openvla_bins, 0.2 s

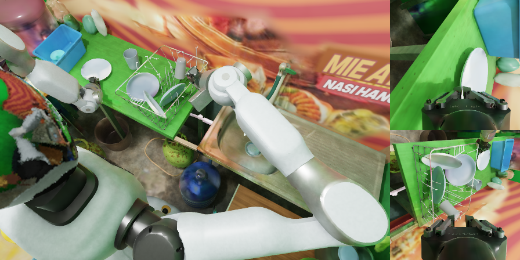R -25 -195 800, -38 -31 87, -59 -64 -48, 21. L -532 -274 1195, -22 -49 84, -13 -84 -52, 5. Camera 1224, 0 -48 -88

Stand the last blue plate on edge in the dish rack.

128 128 128 128 128 128 55 128 128 128 128 128 128 0
